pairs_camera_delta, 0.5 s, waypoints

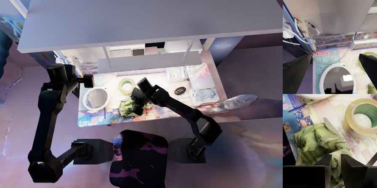R -31 39 867, -52 15 84, 36 -85 38, 7. L -313 -93 721, 1 -46 89, 100 3 0, 86. Camera 902, 1 -38 -92

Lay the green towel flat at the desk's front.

R: position x=+3 y=+5 z=+12 rotation rx=-0.4 ry=+1.0 rz=-0.4 grip=-7 | L: position x=+0 y=+0 z=+0 rotation rx=+0.1 ry=+0.0 rz=-0.1
